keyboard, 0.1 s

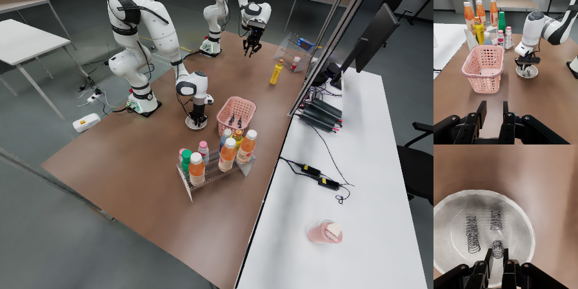R -73 846 783, -7 99 -16, 91 0 -40, 19. L 254 531 1163, -33 56 -76, -92 -1 39, 28. Camera 876, 6 81 59, 100 -7 0

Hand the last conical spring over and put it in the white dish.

R> x19
